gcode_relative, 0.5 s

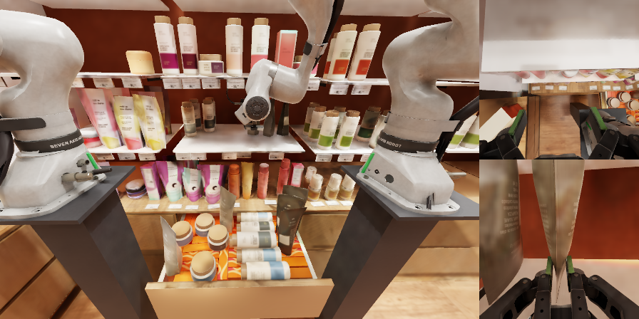R 416 -102 726, 99 -10 -9, 10 99 0, 23. L 137 683 956, 49 -1 -87, 1 -100 2, 91. Camera -427 -3 851, 89 -3 -46, -2 -100 1

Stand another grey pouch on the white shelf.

T1 G91 G1 X-0.6 Y-0.2 Z-3.8 A0.0 B0.0 C0.0 S0.0
